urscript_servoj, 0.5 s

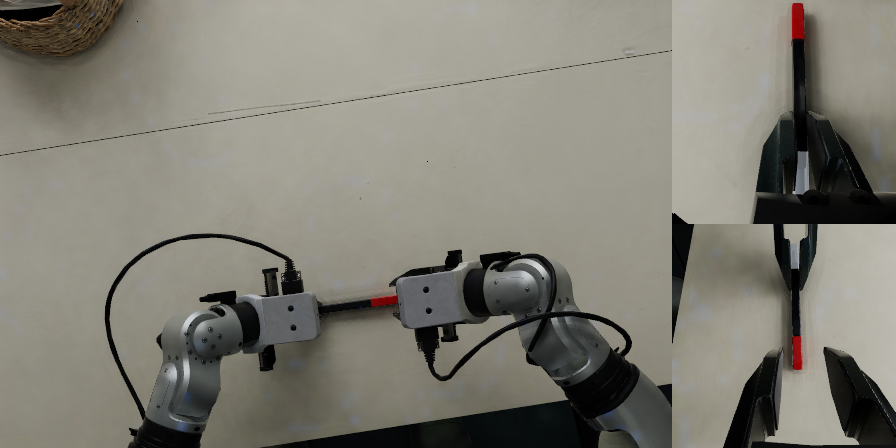R joints -58 -42 44 12 19 31 68, 303 -37 66, -2 70 -71, 100 1 -1, 30. L joints -46 41 -34 17 -12 15 -68, 298 61 14, 0 -70 -71, -100 -2 2, 9. Camera 355 29 853, 5 -1 -100, -12 -99 0
servoj([-1.0185, -0.7399, 0.7641, 0.2032, 0.3303, 0.5359, 1.1872]) # right
rq_move(163) # right
servoj([-0.8087, 0.7172, -0.5954, 0.2966, -0.2087, 0.2661, -1.1880]) # left
rq_move(226) # left

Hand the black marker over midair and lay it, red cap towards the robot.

rq_move(161) # right
servoj([-0.9789, 0.6428, -0.6054, 0.0610, -0.2431, 0.6762, -1.1482]) # left
rq_move(255) # left
